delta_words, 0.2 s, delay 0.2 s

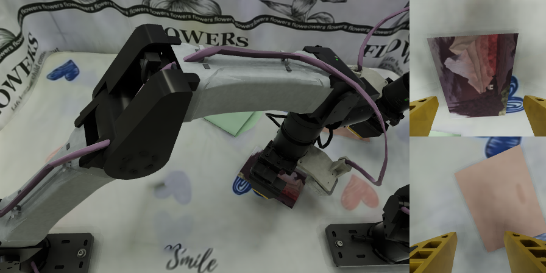R 339 461 357, -26 95 18, 59 1 80, 52. L 149 484 247, -4 100 -2, -59 -4 -80, 94. Camera 520, 1 83 56, 100 -1 0

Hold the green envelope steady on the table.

R right 0 tipaway 0 close 1 L right 5 up 8 away 2 tipaway 1 tipright 2 open 1
